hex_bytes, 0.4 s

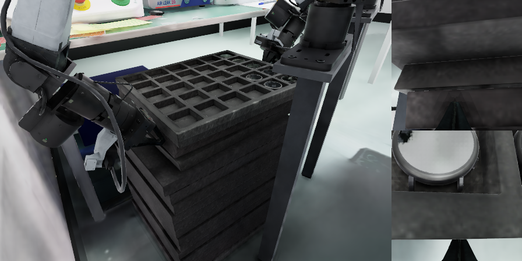R 214 293 766, -59 75 -30, -56 -11 82, 0. L -87 288 390, 55 77 32, -50 0 87, 0. Camera 127, -2 56 83, 100 3 0

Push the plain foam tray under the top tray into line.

80580D8017F980580CFFF7F77FF7FE80680F809FFF
